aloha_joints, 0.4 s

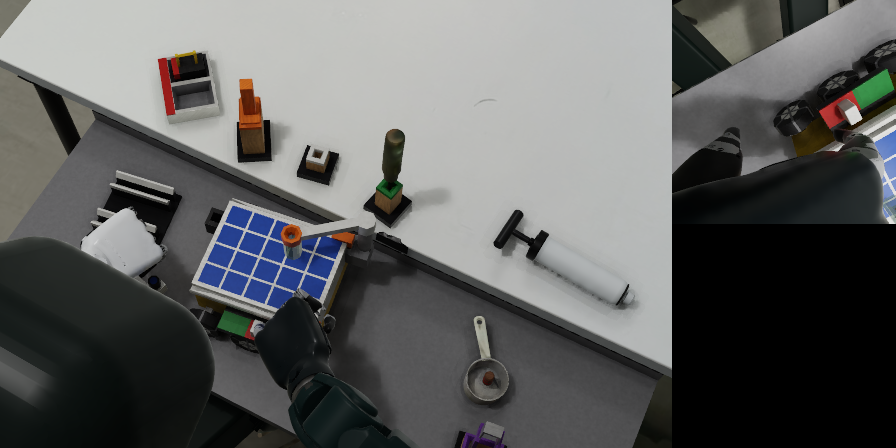R joints -40 -27 65 -24 -67 1 43, 329 9 39, 8 9 -99, 40 91 12, 78, tips -22 81 171, -23 177 186, -35 84 132, -58 91 125, -76 101 110. L joints -6 33 -21 -27 80 5 -56, 333 264 -14, -1 -7 -100, 97 -23 0, 14, tips 35 87 176, 44 139 192, 45 88 133, 67 94 123, 84 103 107. Camera 14 -225 1214, 38 21 -90, 49 -87 0
[-0.106, 0.571, -0.361, -0.473, 1.394, 0.085, -0.972, 0.14, 0.035, 0.087, 0.176, 0.044, 0.139, 0.192, 0.045, 0.088, 0.133, 0.067, 0.094, 0.123, 0.084, 0.103, 0.107, -0.703, -0.470, 1.141, -0.415, -1.176, 0.013, 0.759, 0.82, -0.022, 0.081, 0.171, -0.023, 0.177, 0.186, -0.035, 0.084, 0.132, -0.058, 0.091, 0.125, -0.076, 0.101, 0.110]

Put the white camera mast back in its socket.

[-0.176, 0.727, -0.150, -0.347, 0.758, -0.137, -0.674, 0.00, 0.035, 0.087, 0.176, 0.044, 0.139, 0.192, 0.045, 0.088, 0.133, 0.067, 0.094, 0.123, 0.084, 0.103, 0.107, -0.703, -0.470, 1.141, -0.415, -1.176, 0.013, 0.759, 0.87, -0.022, 0.082, 0.171, -0.023, 0.176, 0.186, -0.035, 0.084, 0.132, -0.058, 0.091, 0.125, -0.076, 0.101, 0.110]
